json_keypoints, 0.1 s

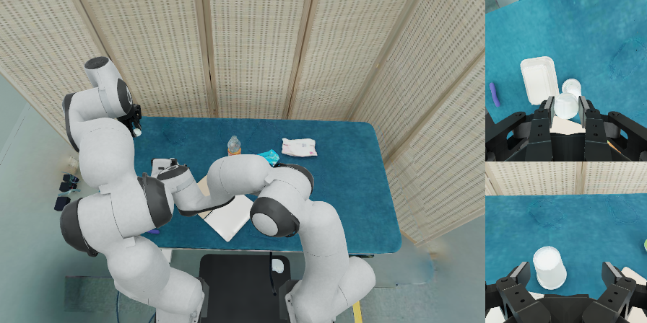R 485 314 176, 75 1 -66, 0 -100 -2, 85. L 551 441 341, 0 -1 -100, 95 -32 1, 29. Camera -86 15 1228, 50 1 -87, 3 -100 1
{"right": {"points": [394.9, 312.4, 254.8, 485.1, 366.0, 176.6, 484.9, 261.3, 174.7]}, "left": {"points": [550.2, 442.7, 460.8, 573.6, 433.2, 341.0, 527.5, 449.0, 340.6]}}

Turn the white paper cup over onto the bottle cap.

{"right": {"points": [413.1, 346.2, 237.2, 495.6, 402.6, 152.5, 500.6, 297.8, 152.6]}, "left": {"points": [541.3, 476.2, 467.8, 550.6, 472.3, 347.8, 531.4, 479.1, 347.8]}}
